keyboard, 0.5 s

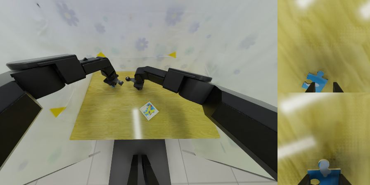R 10 555 359, 0 100 -1, 24 1 97, 27. L -199 537 374, -1 100 1, -49 0 -87, 17. Base. Camera 596, 1 87 49, 100 -1 0

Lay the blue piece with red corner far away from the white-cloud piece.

R> d52 r9 w24 i1 q18 j2 x5 L> d47 r3 s24 e2 j1
